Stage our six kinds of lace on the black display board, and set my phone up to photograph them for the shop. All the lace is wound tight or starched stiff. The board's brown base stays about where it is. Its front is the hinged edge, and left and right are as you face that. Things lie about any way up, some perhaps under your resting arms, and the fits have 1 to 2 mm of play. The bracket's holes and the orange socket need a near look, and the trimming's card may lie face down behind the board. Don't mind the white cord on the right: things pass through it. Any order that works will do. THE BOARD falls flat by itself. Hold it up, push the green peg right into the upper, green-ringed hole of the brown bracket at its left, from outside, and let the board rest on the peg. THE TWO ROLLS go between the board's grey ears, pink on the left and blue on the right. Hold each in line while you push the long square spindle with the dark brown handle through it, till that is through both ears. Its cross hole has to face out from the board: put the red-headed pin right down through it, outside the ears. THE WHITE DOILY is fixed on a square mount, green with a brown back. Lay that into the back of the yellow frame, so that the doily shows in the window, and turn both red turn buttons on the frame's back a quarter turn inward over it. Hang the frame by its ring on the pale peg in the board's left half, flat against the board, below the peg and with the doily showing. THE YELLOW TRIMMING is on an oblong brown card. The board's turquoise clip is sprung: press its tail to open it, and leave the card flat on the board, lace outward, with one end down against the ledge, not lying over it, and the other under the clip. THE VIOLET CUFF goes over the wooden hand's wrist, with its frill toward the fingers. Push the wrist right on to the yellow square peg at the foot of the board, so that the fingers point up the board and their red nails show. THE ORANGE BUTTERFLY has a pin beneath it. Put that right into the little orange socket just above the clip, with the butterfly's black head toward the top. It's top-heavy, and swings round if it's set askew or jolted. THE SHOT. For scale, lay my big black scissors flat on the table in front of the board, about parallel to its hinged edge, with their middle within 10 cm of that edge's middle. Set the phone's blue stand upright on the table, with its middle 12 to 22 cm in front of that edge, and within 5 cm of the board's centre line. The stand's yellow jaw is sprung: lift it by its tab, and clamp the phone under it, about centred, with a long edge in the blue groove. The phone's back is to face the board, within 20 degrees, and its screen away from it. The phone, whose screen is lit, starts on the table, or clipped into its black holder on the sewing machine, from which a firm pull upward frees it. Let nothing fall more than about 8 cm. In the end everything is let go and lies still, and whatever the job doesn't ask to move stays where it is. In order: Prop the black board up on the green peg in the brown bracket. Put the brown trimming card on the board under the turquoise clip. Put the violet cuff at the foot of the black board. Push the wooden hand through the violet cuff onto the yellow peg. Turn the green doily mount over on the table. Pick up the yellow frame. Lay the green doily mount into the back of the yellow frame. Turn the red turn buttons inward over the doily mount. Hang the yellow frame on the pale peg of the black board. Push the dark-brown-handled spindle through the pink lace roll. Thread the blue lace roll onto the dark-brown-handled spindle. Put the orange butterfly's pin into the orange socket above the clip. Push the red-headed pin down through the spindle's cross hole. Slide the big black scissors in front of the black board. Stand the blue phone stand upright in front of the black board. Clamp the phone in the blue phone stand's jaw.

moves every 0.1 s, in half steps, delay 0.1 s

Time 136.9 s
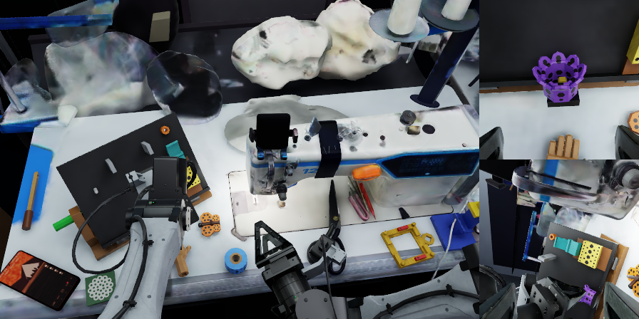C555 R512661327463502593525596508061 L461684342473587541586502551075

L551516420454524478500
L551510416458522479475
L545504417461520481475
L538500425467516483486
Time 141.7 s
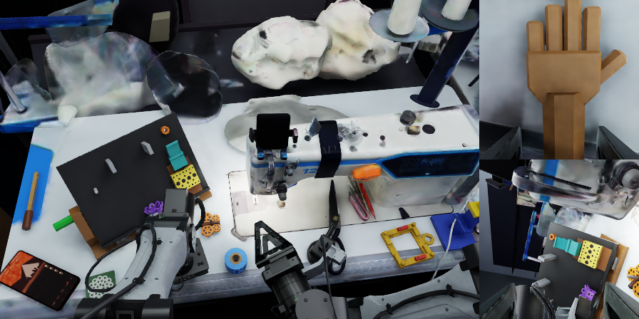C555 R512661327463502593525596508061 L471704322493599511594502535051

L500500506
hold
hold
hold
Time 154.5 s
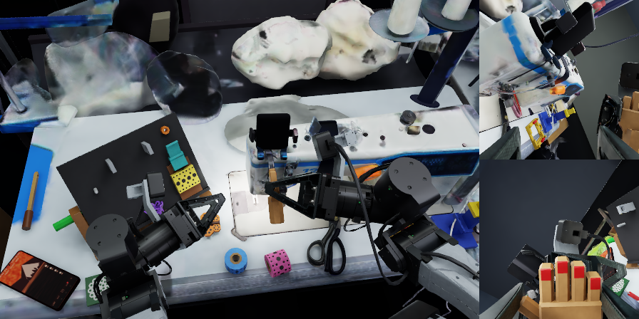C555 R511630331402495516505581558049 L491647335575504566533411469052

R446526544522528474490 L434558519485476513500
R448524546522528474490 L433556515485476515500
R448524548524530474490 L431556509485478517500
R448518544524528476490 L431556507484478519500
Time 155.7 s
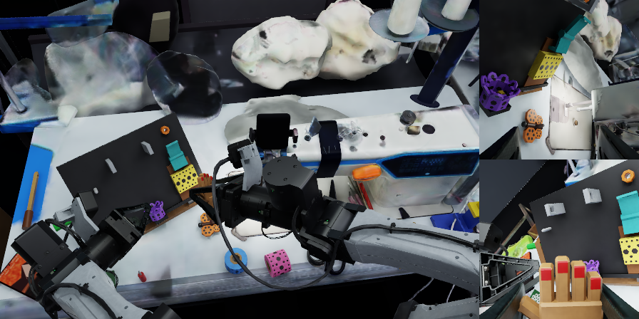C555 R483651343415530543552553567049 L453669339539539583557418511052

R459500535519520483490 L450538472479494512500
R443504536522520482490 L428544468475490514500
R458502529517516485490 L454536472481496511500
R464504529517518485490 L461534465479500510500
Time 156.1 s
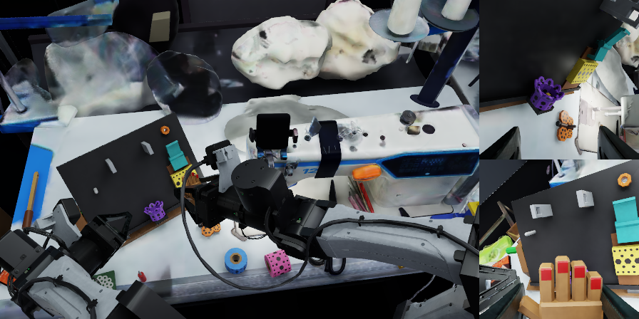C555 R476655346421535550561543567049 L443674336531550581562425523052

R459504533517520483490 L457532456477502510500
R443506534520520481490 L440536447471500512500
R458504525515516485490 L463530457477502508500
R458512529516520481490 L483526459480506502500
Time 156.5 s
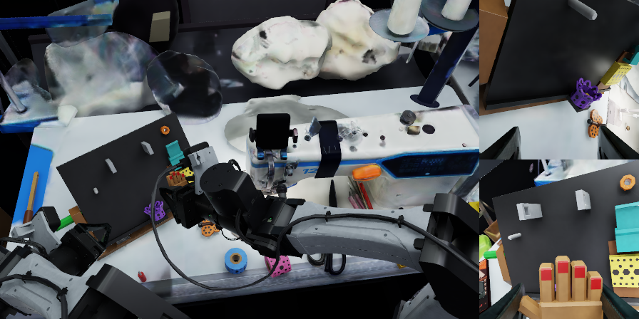C555 R470658349427539557568533565049 L434677332525559577566432531052

R449514534518522477490 L491522459482508499500
R443512534518520479490 L489518463484508497500
R450520528518520479490 L498516472490506495500
R464520527516520479490 L513512483494506494500
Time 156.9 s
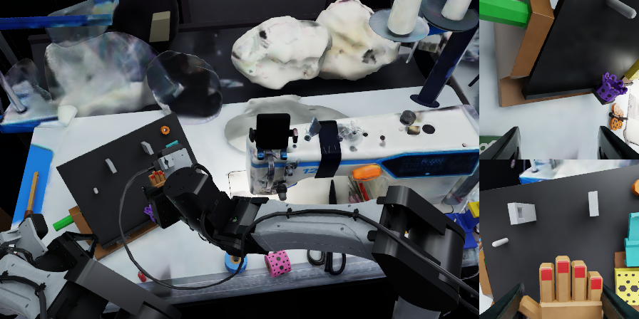C555 R460663353437543564576520562049 L427679327522567571570439537052

R466512529515518483490 L519510487497504492500
R468508524513516485490 L517508491497504492500
R480502519511512491490 L517508493499502492500
R483502515509510493490 L515506493499502492500
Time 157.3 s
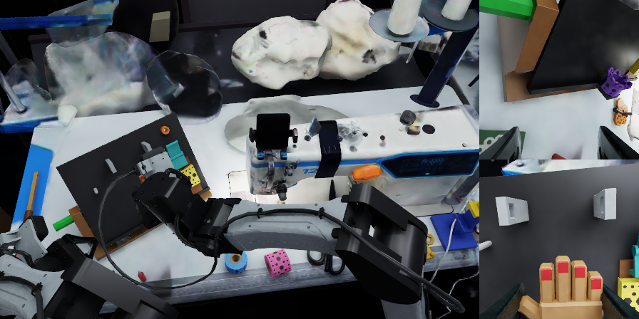C555 R455667356445545570581509558049 L427680326523568569571440536052

R487502515506508494490 L512506495499500492500
R483502515506508496490 L510506495499500492500
R483502515506508498490 L508504499
R483504513506506498490 L506502498
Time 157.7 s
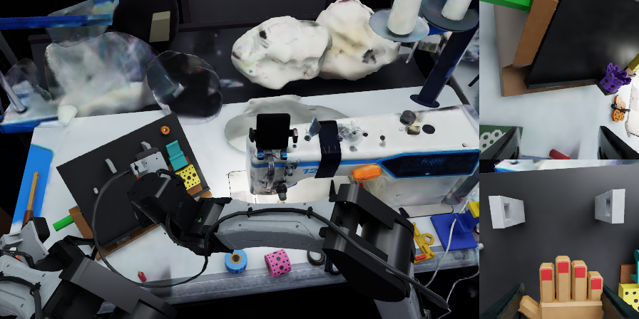C555 R453668358448545572583505556049 L428680325525569569570438537052

R481502513506506498490 L504500500
R483498511506506498490
R485494509504506500490
R492492505504504500490
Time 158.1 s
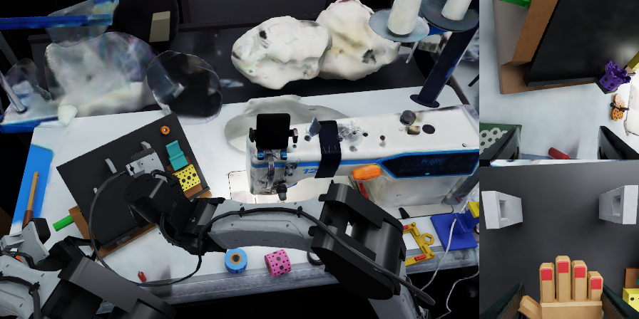C555 R451670359450545573583503555049 L428680325525569568569438537052

R492492503
R492492503
R492492503
R494494502
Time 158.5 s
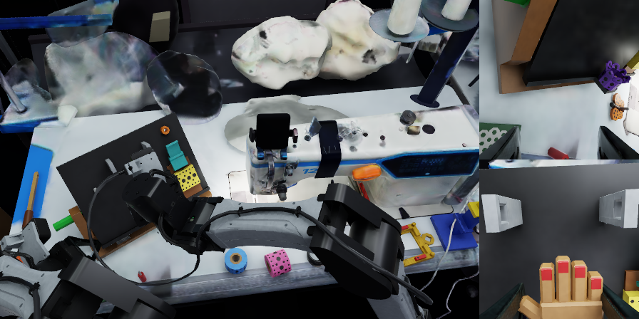C555 R451670360450545574583502555049 L429680325525568568569438537052

R496498500
hold
hold
hold
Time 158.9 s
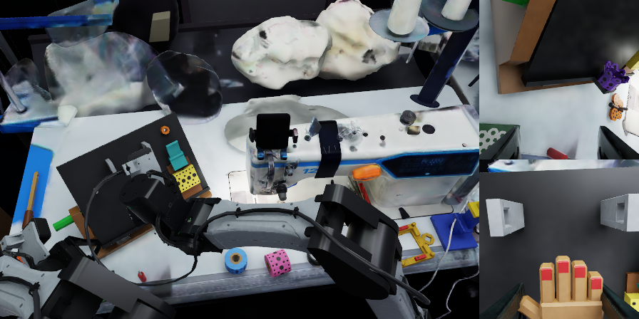C555 R451670360451544575584502554049 L429680325526568569569437536052

R500496502
hold
R496502506
R491508509
R489514513
R489520515500500500490
R488518519
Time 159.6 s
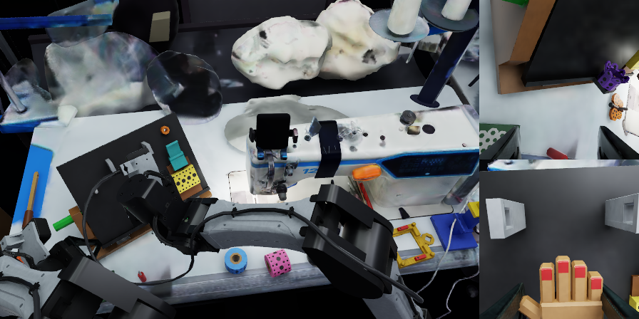C555 R449671360451544575584501554049 L429680325526568569569437536052

R486514519502500500490
R486510519
R488510519
R493506517
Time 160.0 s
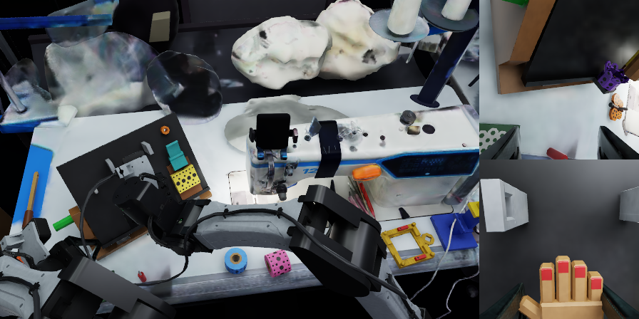C555 R447675361451545575584500554049 L429680325526568569569437536052

R495506518
R495508516
R495508516
R497510510
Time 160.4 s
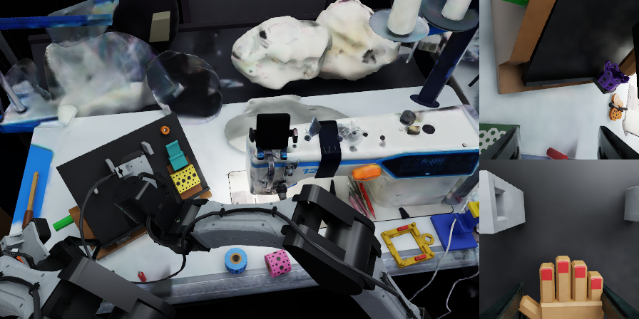C555 R446676363452545575584500554049 L429680325526568569569437536052

R500512504
R502506502
R502506502
R506510504
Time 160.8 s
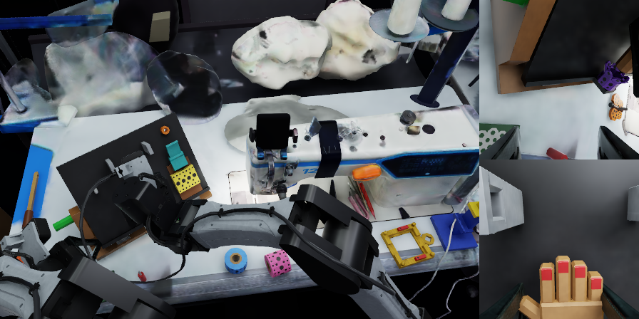C555 R445677363451544576584500554049 L429680325526568569569437537052

R506510502
R506512502
R506512502
R506512500
R506512500
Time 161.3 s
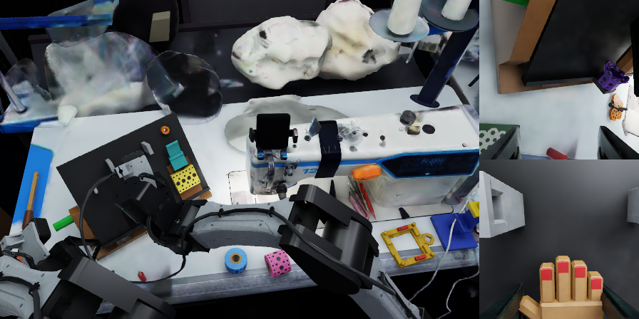C555 R445676363451543576584501554049 L429680325526568569569437537052

R502506500
hold
hold
hold
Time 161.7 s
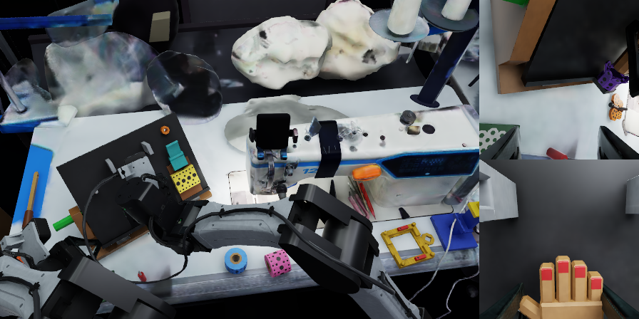C555 R446678364451544575584500554049 L429680325526568569569437537052

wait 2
R502500500
R504504498
R506508498
R508510499500500498490
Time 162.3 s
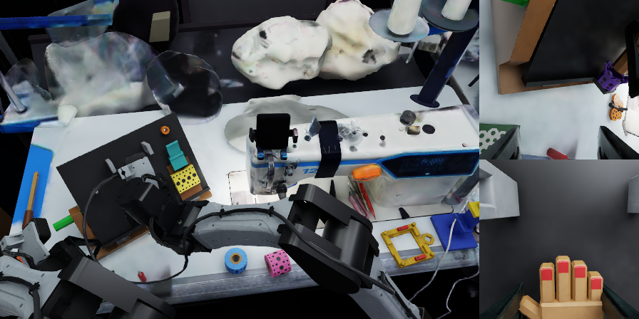C555 R446679363451544575584501554049 L429680325526568569569437537052

R506504498
hold
R502494500
R502494500
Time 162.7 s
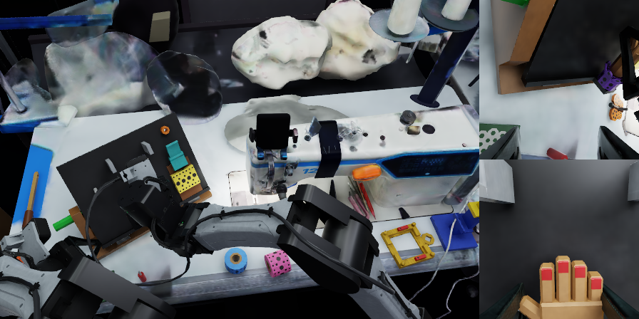C555 R447680363451545575584500555049 L429680325526568569569437537052

R502494500
R502494500
R502494502
R500492502
R500492502
R500492500
R500492500
R500492500
R500492500
R500494500
R500494500
R500494500
R500494500
R500494500
R500494500
R500494500
R500494500
R500494500
R500496500
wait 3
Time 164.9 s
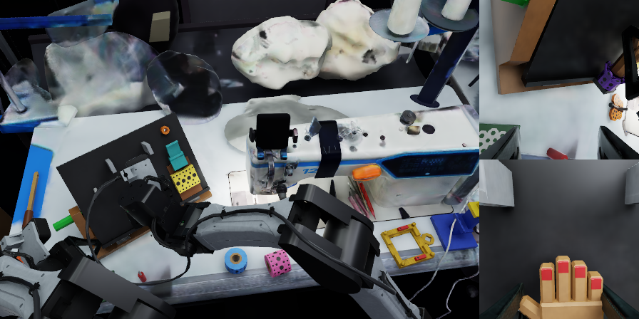C555 R447680363451544575584500555049 L429680325526568569569437537052

hold
R500502498
R502502498
R502502498
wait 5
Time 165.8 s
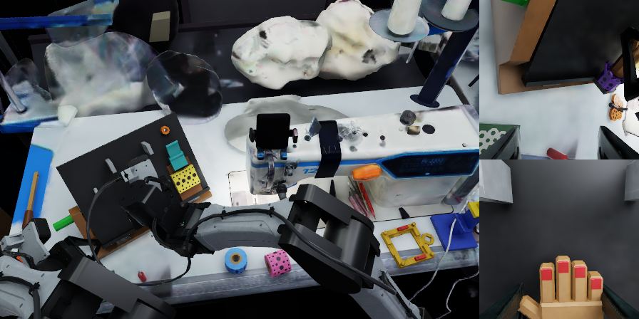C555 R447680363451545575584500555049 L429680325526568569569437537052

hold
R500500500
R498500498
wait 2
R502502500
R502504500
R504506498
R504508496
R504506496
R502504496
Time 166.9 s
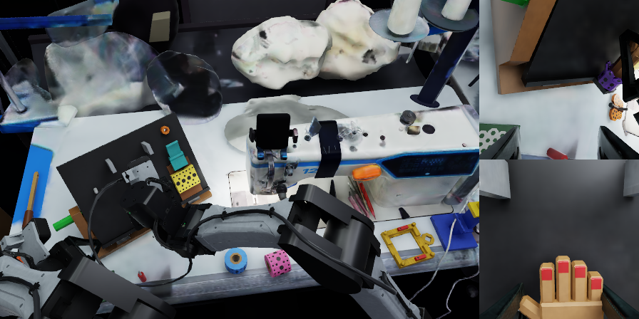C555 R448681363451545575584500555049 L429680325526568569569437537052

hold
hold
hold
hold
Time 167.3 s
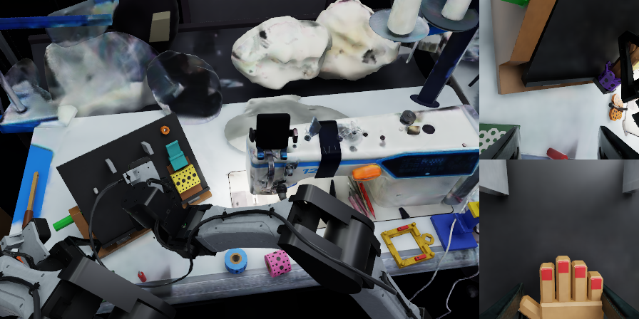C555 R448681363451545575584500554049 L429680325526568569569437537052

hold
hold
hold
hold
hold
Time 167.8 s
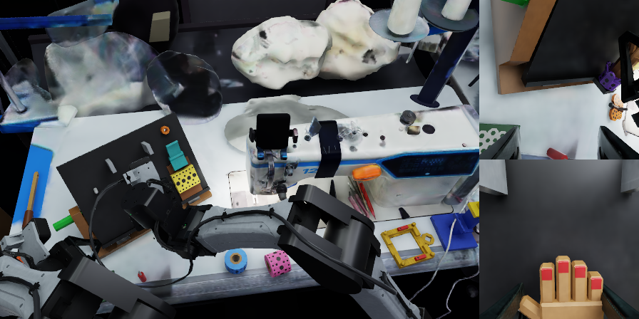C555 R448681363452544576584499554049 L429680325526568569569437537052

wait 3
R500498498
R502496496500498500490
R502496496
hold
hold
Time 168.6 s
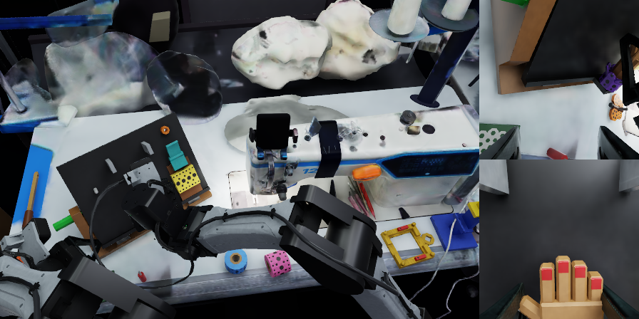C555 R449681362452544575584500554049 L429680325526568569569437537052

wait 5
R498504498
R498506496
R500508496
R500508496
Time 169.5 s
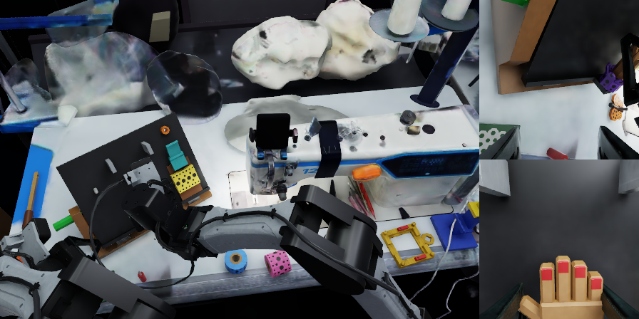C555 R449681362451544575584500554049 L429680325526568569569437537052

R502508496
R500506496
R500506496
R500504496
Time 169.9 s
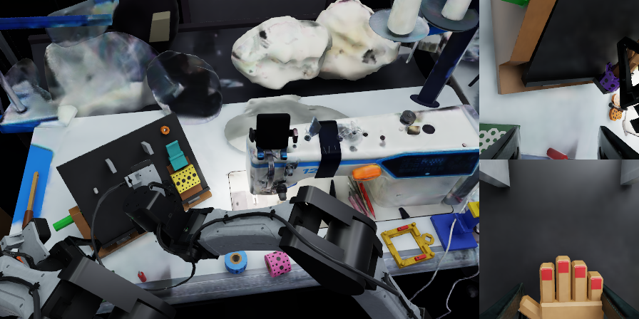C555 R449682361451544575584500554049 L429680325526568569569437537052

R502506496
R504510494
R504510494
R505508492
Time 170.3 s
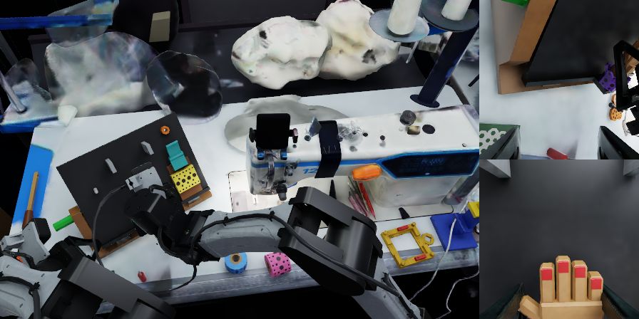C555 R449683361451545575584499555049 L429680325526568569569437537052

R504508494
R506508494
R504504496
R504504498
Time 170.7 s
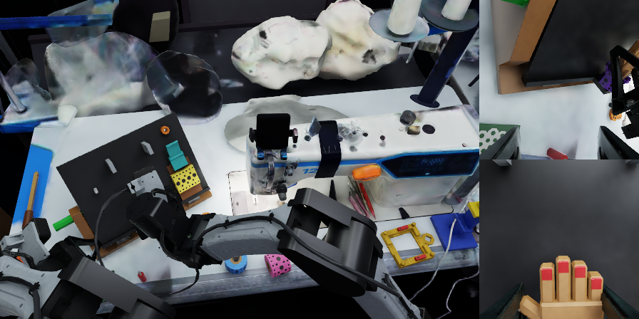C555 R450684360450544575583500555049 L429680325526568569569437537052

R502504498
R502504498
R502504498
R502504498
R502504498
R502504498
R502504498
R502504498
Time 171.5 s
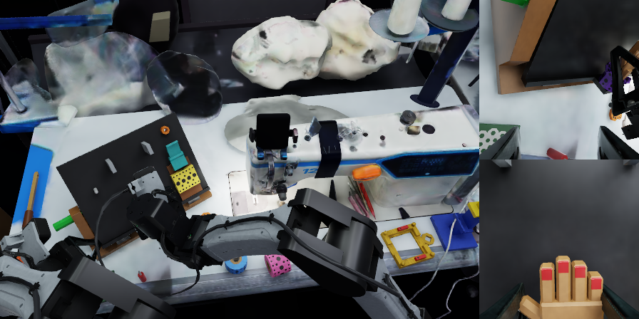C555 R450684359451544575584500555049 L429680325526568569569437537052

R502506498
R502506498
R502506498
R502506498
R502506498
R502506498
R502506498
R502506498
R502506498
R502504498
R502506498
R502504498
R500504498
R502506498
R502504500
R502504500498498498532
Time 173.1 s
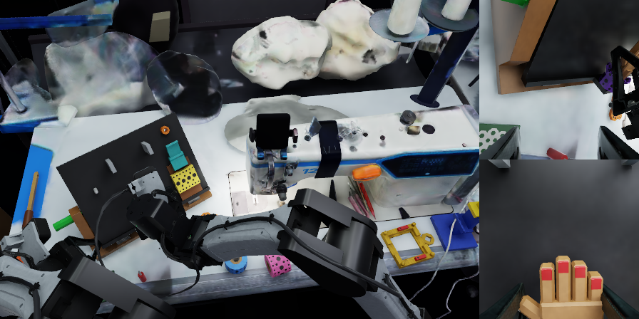C555 R450684359451543576584500554049 L429680325526568569569437537052

R500506498498498498532
R498502500500498500522
R491486507502500506500
R491480509503500508500
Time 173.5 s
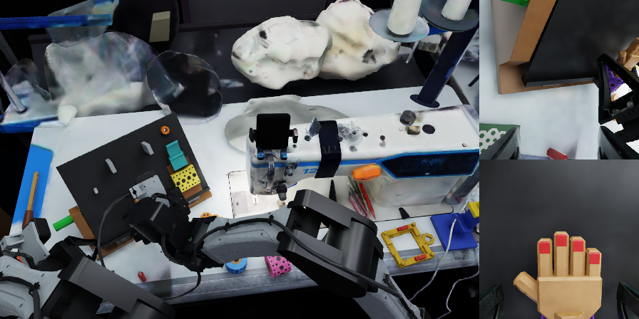C555 R451687358452547574583498555079 L429680325526568569569437537052

R491482509503500508500
R491480509503502508500
R493482509503502508500
R495486508
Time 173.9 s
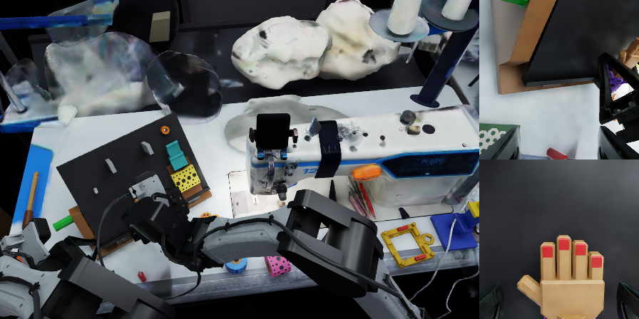C555 R451686358451546574583499556079 L429680325526568569569437537052

R495488508
R498492506
R498494504
hold
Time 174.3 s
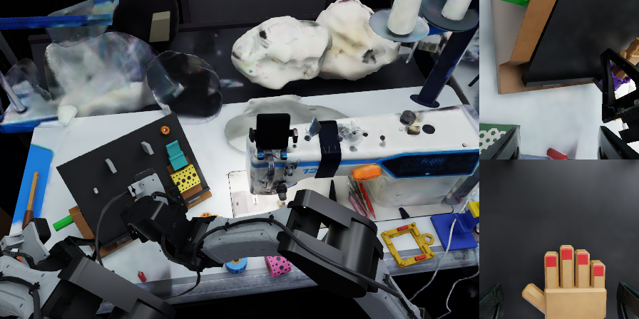C555 R450685358450544574583500556079 L429680325526568569569437537052

hold
hold
hold
hold
R502504500
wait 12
R509496487 L501504492497502508536
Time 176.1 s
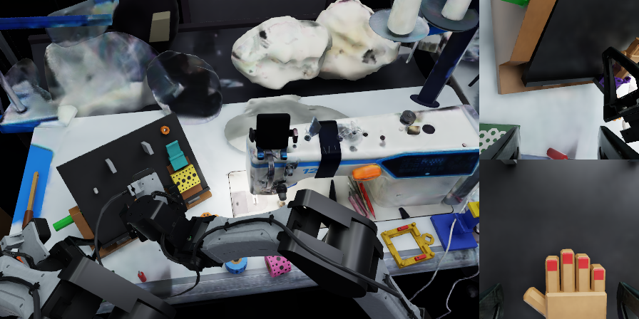C555 R450684358450544575583500555079 L429680325526568569569437537052

R518488473 L503508486495504516536
R529482464 L504514470490508529519
R532472454 L505520460485512541500
R528464448 L502524454482516549500
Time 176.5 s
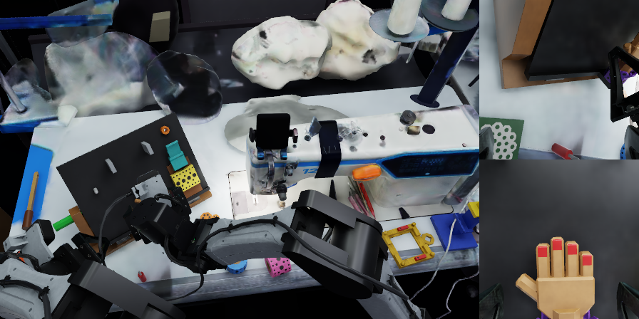C555 R453684357451544575584500554079 L430681323522571567574443537088

R528466448 L498528450480516553500
R525482464 L496528450478516554500
R518494479 L494528447478516554500
R513504491 L492528449477516556500
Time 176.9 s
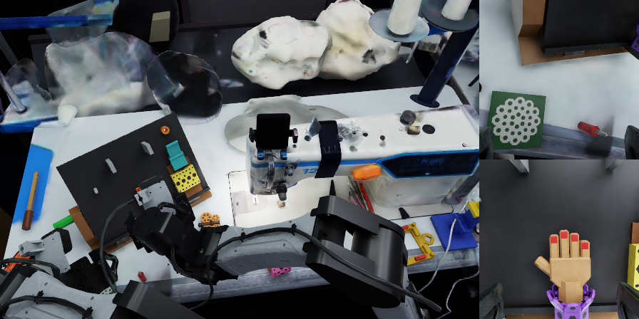C555 R455678350450543575584501555079 L433684316509580559587465535088

R513508493498500494500 L490528449478516554500
R511506493 L487522463483512541500
R511506493 L481524480486508531500
R509504493 L481530492490506523500
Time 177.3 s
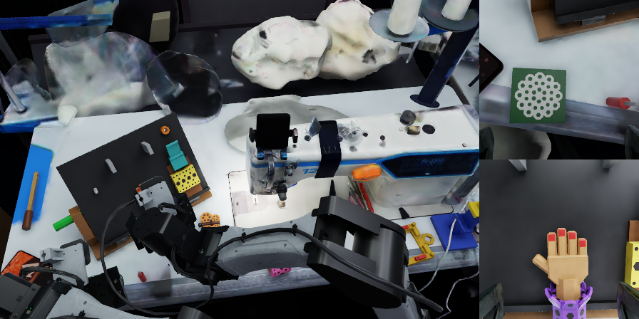C555 R456679350451544575584501555079 L433687309494585552595488530088

R504498494 L484534497490506519500
R500496496 L484526501495506518500
R498494496 L482512505497504516500
L482508505497502514500
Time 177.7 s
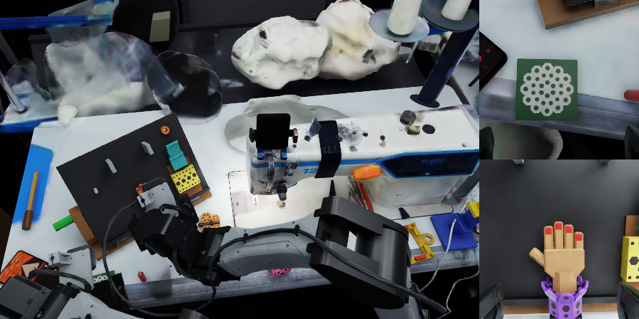C555 R457679350451544575584500555079 L433692308490587549596495529088

L485508507497502512500
L487512507497502508500
L489514507498500506500
L489516507
